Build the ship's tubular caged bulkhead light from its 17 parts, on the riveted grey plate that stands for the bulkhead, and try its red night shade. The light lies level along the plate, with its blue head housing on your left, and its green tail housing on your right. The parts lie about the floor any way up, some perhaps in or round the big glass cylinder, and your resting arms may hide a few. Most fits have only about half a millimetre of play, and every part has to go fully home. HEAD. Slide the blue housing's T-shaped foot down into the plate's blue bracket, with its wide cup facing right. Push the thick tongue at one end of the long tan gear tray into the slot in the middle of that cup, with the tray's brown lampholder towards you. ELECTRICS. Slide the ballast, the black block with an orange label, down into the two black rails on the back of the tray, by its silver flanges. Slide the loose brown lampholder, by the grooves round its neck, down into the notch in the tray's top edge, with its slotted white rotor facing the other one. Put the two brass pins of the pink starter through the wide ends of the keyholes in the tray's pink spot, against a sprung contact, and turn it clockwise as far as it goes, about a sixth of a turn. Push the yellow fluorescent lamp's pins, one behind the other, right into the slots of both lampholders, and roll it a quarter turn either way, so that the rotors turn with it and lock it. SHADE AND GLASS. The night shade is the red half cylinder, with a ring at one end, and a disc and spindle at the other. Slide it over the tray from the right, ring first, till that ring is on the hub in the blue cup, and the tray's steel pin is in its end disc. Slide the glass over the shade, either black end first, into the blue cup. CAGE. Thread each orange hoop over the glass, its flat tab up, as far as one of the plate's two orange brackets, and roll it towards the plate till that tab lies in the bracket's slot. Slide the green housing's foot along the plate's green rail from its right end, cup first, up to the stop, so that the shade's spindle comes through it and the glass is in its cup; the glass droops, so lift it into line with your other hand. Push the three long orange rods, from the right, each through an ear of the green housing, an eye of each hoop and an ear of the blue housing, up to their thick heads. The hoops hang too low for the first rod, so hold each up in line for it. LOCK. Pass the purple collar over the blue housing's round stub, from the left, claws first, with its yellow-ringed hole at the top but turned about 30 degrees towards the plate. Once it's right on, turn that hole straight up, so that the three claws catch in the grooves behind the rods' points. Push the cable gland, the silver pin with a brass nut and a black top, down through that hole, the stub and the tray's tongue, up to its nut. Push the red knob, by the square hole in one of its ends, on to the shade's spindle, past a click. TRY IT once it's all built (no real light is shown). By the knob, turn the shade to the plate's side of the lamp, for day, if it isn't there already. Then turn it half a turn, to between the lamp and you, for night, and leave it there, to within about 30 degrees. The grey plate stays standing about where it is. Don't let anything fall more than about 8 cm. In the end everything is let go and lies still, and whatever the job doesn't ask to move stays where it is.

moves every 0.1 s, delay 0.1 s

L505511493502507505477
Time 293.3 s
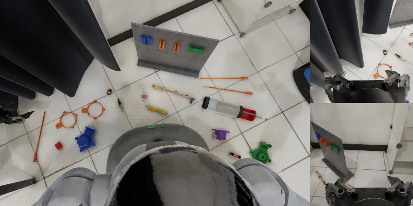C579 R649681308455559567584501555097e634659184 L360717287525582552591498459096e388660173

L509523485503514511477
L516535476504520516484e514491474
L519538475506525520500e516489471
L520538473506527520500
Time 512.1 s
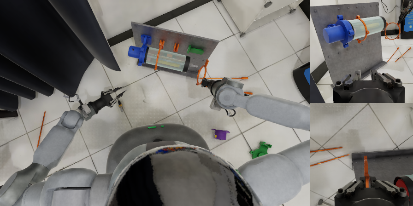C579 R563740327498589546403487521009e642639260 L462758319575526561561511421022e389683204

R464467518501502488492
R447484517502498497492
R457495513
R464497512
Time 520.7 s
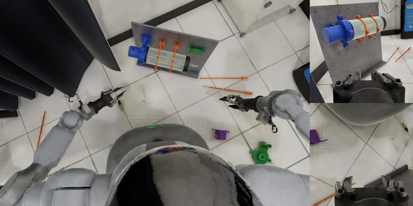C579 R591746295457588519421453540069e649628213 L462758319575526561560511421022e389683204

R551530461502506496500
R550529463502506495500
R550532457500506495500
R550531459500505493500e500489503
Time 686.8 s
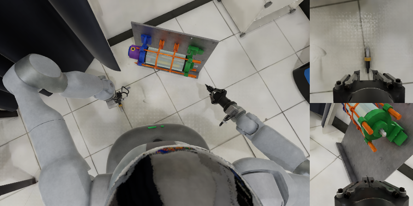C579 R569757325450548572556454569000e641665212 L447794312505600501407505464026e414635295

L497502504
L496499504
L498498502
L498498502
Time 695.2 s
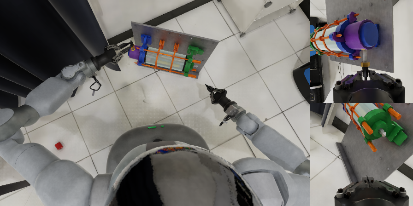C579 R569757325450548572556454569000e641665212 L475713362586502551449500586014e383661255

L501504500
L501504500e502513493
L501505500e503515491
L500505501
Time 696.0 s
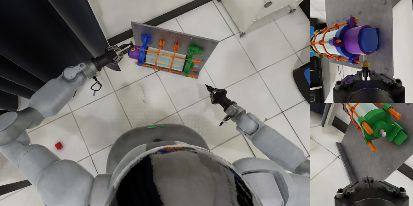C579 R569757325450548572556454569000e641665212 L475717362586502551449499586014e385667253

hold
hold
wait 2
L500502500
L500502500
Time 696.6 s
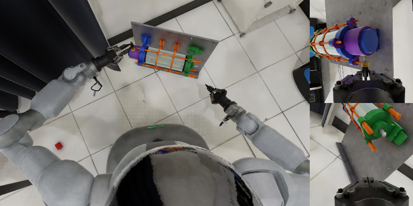C579 R569757325450548572556454569000e641665212 L475717362586501551449500586014e386669252

L500503500
L500503500e503510494
L500504500e504512492
L500503501
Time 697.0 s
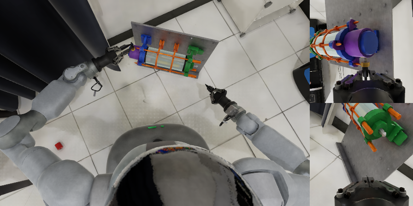C579 R569757325450548572556454569000e641665212 L475718362586502551449500586014e386671251

L500503500
L500503500
L500504500e504511494
L500505500e505513493
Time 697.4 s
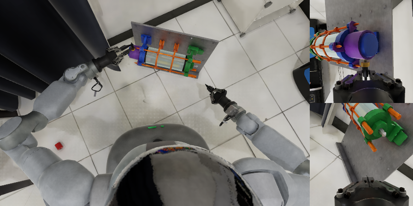C579 R569757325450548572556454569000e641665212 L475720362586502551449499586014e388674250

L499505501
L499504500
L499504500
L499504499e504509494
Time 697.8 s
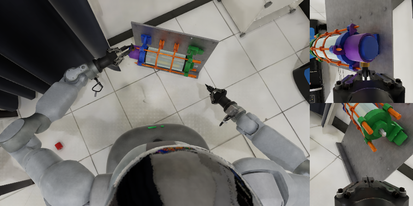C579 R569757325450548572556454569000e641665212 L475721362586501551449500586014e389676249

L499503499e503509493
L499502500
L500502500
L500503500
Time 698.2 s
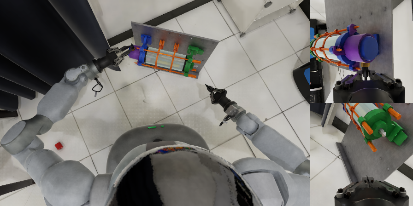C579 R569757325450548572556454569000e641665212 L475721362586501551449500586014e390678247

L500503500
L499502499
L499502499
L500502499
L500502499
L500502499
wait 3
L500500500500500501514
L500499500500500501508
L487499493500500500505
L475493488e492499482
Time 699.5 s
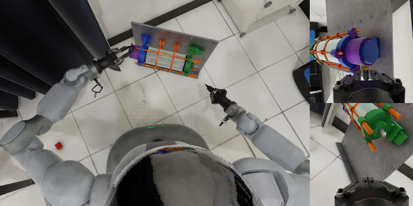C579 R569757325450548572556454569000e641665212 L474723361586503551449500586022e389678246

L465494483e488497475
L464492481500498499500
L462499475497494500530
L462506468494492500530
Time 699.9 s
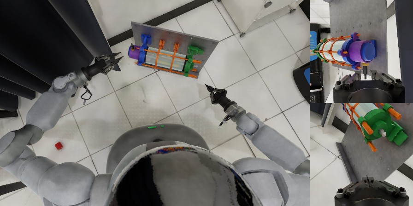C579 R569757325450548572556454569000e641665212 L460725352584505554446502584026e384674236

L463513461491490501520e479476457
L461515460489488501506e481472457
L462516459488487501500
L463517460488487502500
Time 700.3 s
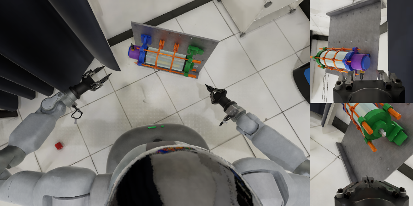C579 R569757325450548572556454569000e641665212 L442734335574517565433513573051e375662220

L465518458487486502500
L465520457485485502500
L466521457485485501500
L465522458485484502500e495465498
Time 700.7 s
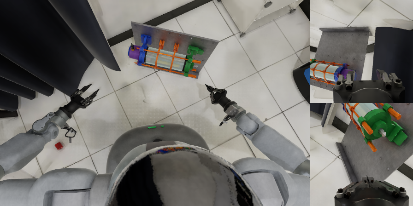C579 R569757325450548572556454569000e641665212 L425744317557535574418524551051e370644214

L465524457484484502500
L466521460484483502500
L464522461484483503500
L466524458484483502500
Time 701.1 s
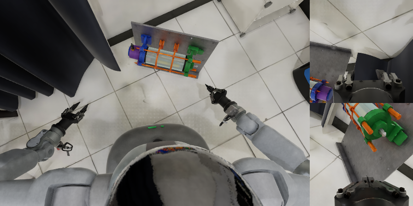C579 R569757325450548572556454569000e641665212 L406758295533559574406530518051e368629215

L465525459484482502500
L465526459483483503500
L464526460484483503500
L463525461485482503500
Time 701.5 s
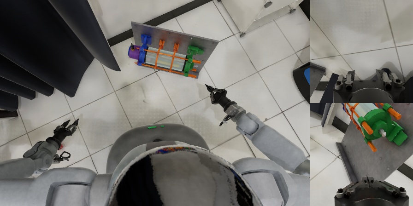C579 R569757325450548572556454569000e641665212 L392768278514576563404527489051e368624218

L464527460484483503500
L463526461485484503500
L461526462486484503500
L461528461486484503500
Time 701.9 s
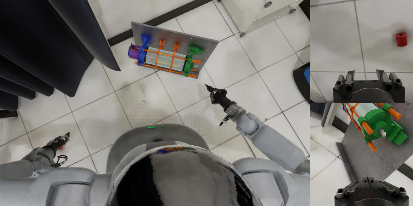C579 R569757325450548572556454569000e641665212 L375782255496591540411515457051e368625217

L465525468488486503500
L469522473490487503500
L475517482494490503500
L480514488496492502500
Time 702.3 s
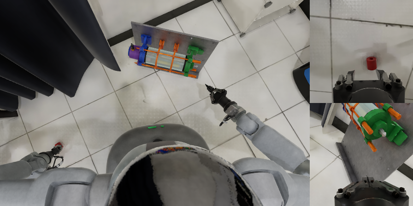C579 R569757325450548572556454569000e641665212 L363791241488596523419504442051e368629215

L489507498498495501500
L496501508
L501499511
L502499508
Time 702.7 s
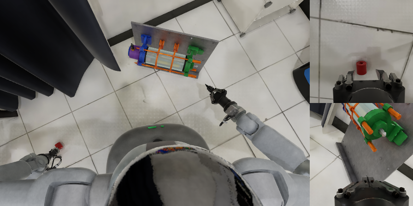C579 R569757325450548572556454569000e641665212 L359794237485597518422500438051e368632214

L502499508
L502500507
L502500504
L501500502
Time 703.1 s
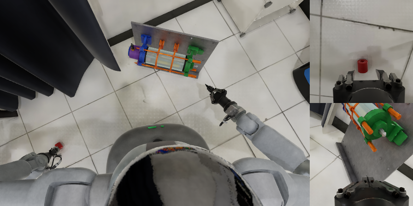C579 R569757325450548572556454569000e641665212 L359794238485597519422500437051e368632214

hold
hold
L500513503501501499500
L500526506
L496532506
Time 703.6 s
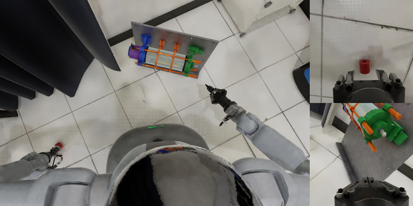C579 R569757325450548572556454569000e641665212 L361799239487597520421502438051e369637212

L491532509
L490526507
L490520505
L491513503
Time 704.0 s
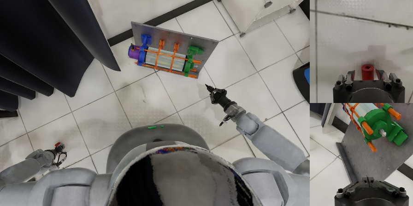C579 R569757325450548572556454569000e641665212 L359809242487597521421502438051e371648208

L494510502
L496505501500500500460
L498502500500500500460
L497500500500500500460
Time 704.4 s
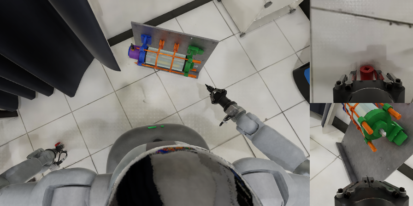C579 R569757325450548572556454569000e641665212 L358813243487597521422502438037e372653207

L498500500500500500467
L498500500500500501467
L498500500500500501467
hold
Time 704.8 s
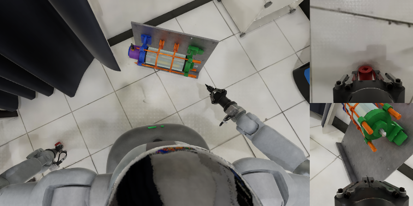C579 R569757325450548572556454569000e641665212 L358813243486597521422502438034e372652207

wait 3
R486498494498501504540 L500486500
R471496488497501508540 L500471500
R452493479495501513540 L515460505496495495490
R442492474494502516520 L535457509492490490490
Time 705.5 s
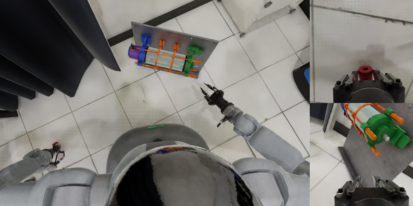C579 R560756321447547571561462570040e640667210 L358803243487598517424502435034e370644210

R435490472494502518508 L552463519490486486490
R435490472494502519500 L561472521488483484490
R441491474494501517500 L565476525488481483490
R447492476495501515500 L562478525487481483490
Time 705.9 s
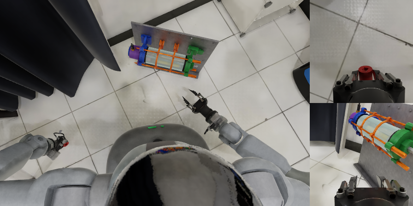C579 R536752310438539568569484571047e634675204 L380791250508600500445504417034e369636214

R459493482496501512500e480519483 L561480527487481482490
R468495486497501510500e482516485 L560482527487480482490
R484496495499502505500 L557483527487479483490
R493498498 L557484527487479483490
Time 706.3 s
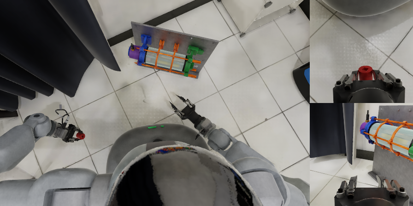C579 R525750304435534568571496570047e629680199 L403784259533593488469499405034e370644213

R498500499 L557484527486479483490e513548495
R498500499 L556485527486478483490e516549496
R498500499 L557485527486477483490
L555485526486478483490
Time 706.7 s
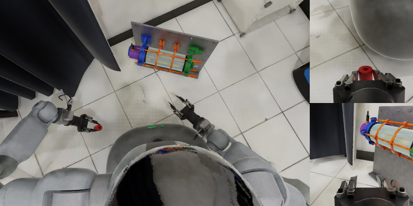C579 R524750304435534568571496570047e628681198 L431776272564575486502480402034e376664213

L557484527486479482490
L556485525486479483490
L557485527486479483490
L556485527486479483490
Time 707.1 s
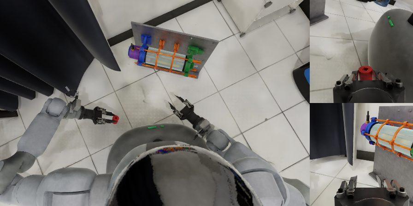C579 R524750304435534568571497570047e628681198 L452770282583556495522460411034e383676214

L557486527486480483490
L556486526486480483490
L557486526486480483490
L557486525486480483490
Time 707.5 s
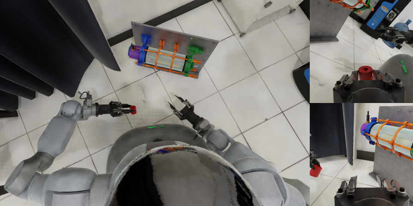C579 R524750304435534568571497570047e628681198 L479764296594531517534434433034e396691212

L558484526486480483490
L558484526486481483490
L552485524488483484490e548529480
L547486522490484486490e549525481
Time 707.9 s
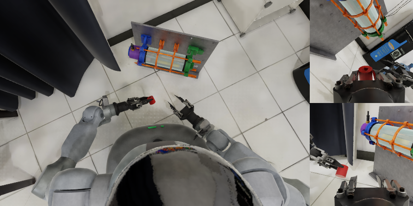C579 R524750304435534568571497570047e628681198 L500758307592515537532417454034e410702207

L535489518492487490490
L527491513494491492490
L512495508497495496490
L504498501
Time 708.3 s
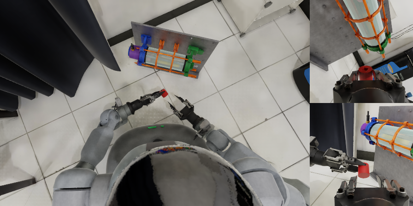C579 R524750304435534568571497570047e628681198 L514755315586507551526409468034e424709202

hold
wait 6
R492505508499500499500
R484510515
R482508519
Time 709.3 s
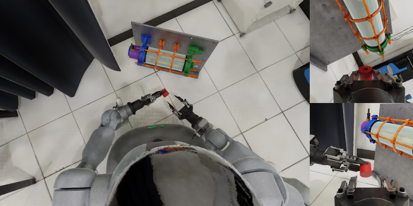C579 R522752306435536568571496570047e626683199 L514754315586507551526409469034e425709202

R485510517
R490507513
R493505509
R496503505499500500460
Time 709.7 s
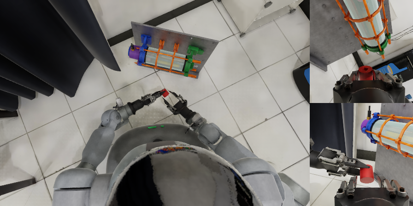C579 R516755311435535568571497570047e621691202 L514754315586507551526409469034e425709202

R499501503499500500460
R500499502500500500464
R500499501500500500466
R500499501500500500466
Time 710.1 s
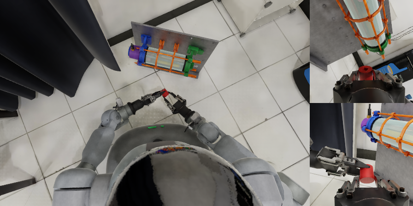C579 R516755312436536567571497570034e620691203 L514754315586507551526409469034e425709202

R500499501500500500466
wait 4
L500500500500500500514
L500500500500500500510
L500500499500500500508
L500500500
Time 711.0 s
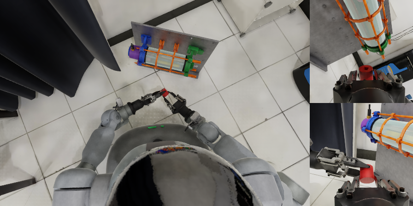C579 R515755312436536567571497570034e620692203 L514754315586507551526409469042e425709202

L500501500
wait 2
L492500495
L483499491
L472499487
L468497485
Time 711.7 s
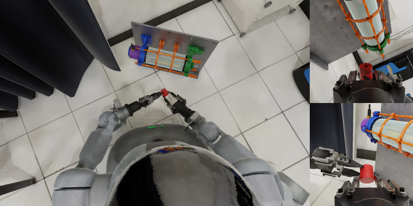C579 R515755312436536567571497570034e620691202 L509754312586507551526409469042e422707200

R510491497503500502490 L474492489509504507500
R521481493505501504490 L482486493517508513500
R536473491507500504490 L496480503522510515500
R545466492510499505490 L508482507523511517500
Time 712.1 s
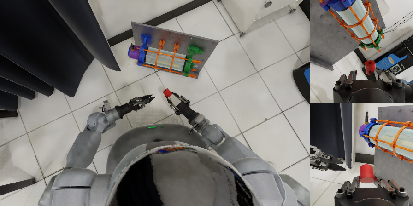C579 R521750310434529569572497570034e625686201 L500752308588511546535419453042e413702198

R553468497510497500490 L514481510523510516500
R556472500509495495490 L514482511522510515500
R557476510510492490490 L515484510522510514500
R556483515510490485490 L514483511523509514500
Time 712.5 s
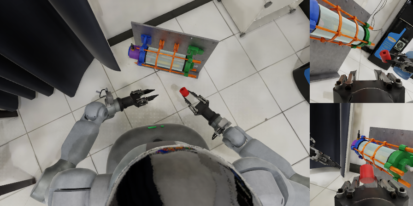C579 R542737309430520569568487572034e637668202 L504746312590521537543449425042e407700206

R552490521509491481490e522460521 L515484510523510516500
R546495523508491479490e516466520 L516482511525511516500
R542498528508493478490 L516480513527511516500
R540501530508493476490 L516483511526511516500
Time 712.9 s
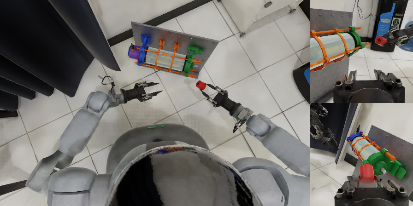C579 R561734318428529563551462577034e646653212 L509741317589532533538490408042e403698215

R535503534509493474490 L516482511526511515500
R533504539510494472490 L516483511525511515500
R512504537508496477490 L515484510525511515500e502499521
R492505532506498483490 L515483511526511514500e503500520
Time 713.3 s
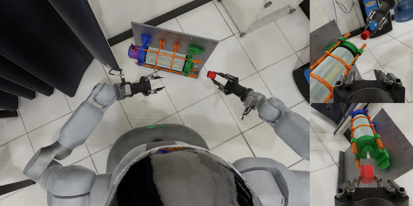C579 R573736333437547562524436573034e648648219 L514735323584542533520533408042e401696225

R476502519503499493490 L517483510525511514500
R471500509 L516483511526511515500
R481500503 L516482511527512515500
R492499500 L516483510526512515500
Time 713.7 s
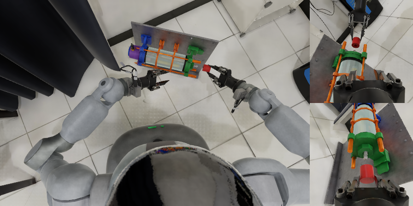C579 R566737340441551563515431571034e645658220 L518729329578550538493567426042e401695234

L516483510525512514500
L516484509525512514500
L514486509525512514500e507498518
L515486508524512514500e508499517
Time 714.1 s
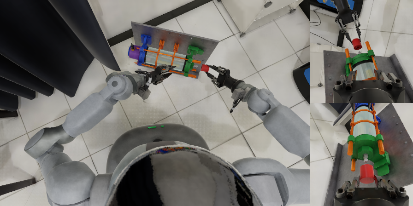C579 R565737340441551563515431571034e645659220 L524722336572553545461585464042e402692245

L514487509522510513500
L513486509522510513500
L513488508522511513500
L513487508522511512500
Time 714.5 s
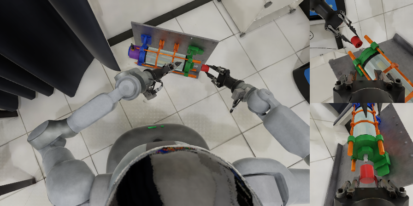C579 R565737340441551563515431571034e645659220 L528717340568553551442581494042e404691251

L512488508521510512500
L512489508520510512500
L513489509521510513500
L511490511522510514500
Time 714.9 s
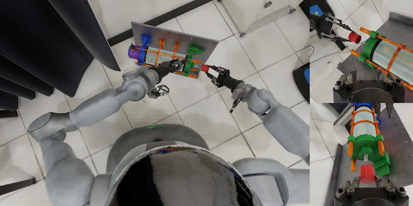C579 R565737340441551563515431571034e645659220 L532712344565549558428564527042e405688259

L512490510522510514500
L512490512523510514500e506493515
L512491510521510513500e507493514
L510492510519508513500
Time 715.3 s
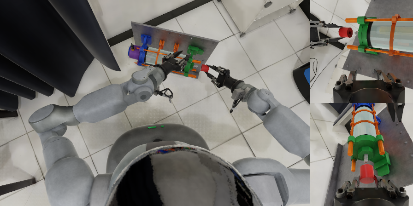C579 R565737340441551563515431571034e645659220 L537707349564543564423533555042e407684265

L509493509516507511500
L508495506512506508500
L503499504506503504500
L502501501
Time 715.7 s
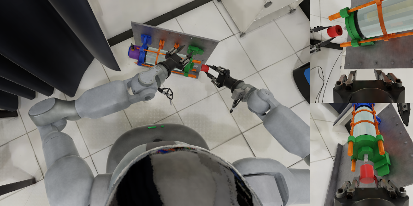C579 R565737340441551563515431571034e645659220 L540704353564539567425509566042e408680270

hold
hold
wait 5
R498501500490500503490
R497501500481500506490
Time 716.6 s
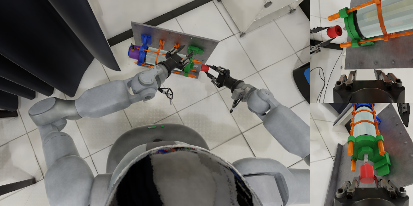C579 R565737339441553561516434573034e645660221 L540704353564539566426508567042e408680271

R499497505479500506490
R501500504477500506490
R499500504476500507490
R499501503476500507490
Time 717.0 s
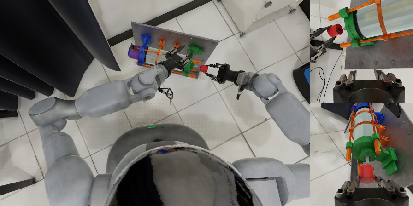C579 R564737339435565540520464591034e643663228 L540704353564539566426508567042e408680271

R497500504481500505490
R497501504486501504490
R495501503493501503490
R496502503
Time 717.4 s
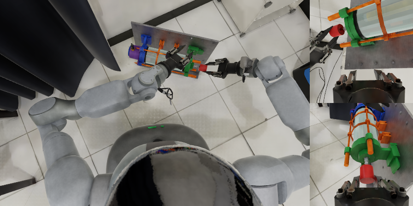C579 R563736341431569523522489597034e639670237 L540704353564539566426508567042e408680271

R497501501
hold
hold
hold
